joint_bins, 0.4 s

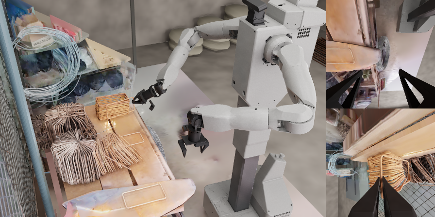R joints -56 -54 90 91 76 -17 55, 682 -347 84, 76 -35 -55, 49 86 13, 6. L joints 70 66 -84 -100 -4 34 77, 553 345 194, 0 0 -100, -100 0 0, 88. Torso joints -39. Base. Camera 1083 1523 1333, -25 -79 -56, -95 31 0

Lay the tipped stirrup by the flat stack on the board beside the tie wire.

126 128 128 138 128 130 140 0 128 128 128 128 128 128 128 255 128 128 128 128
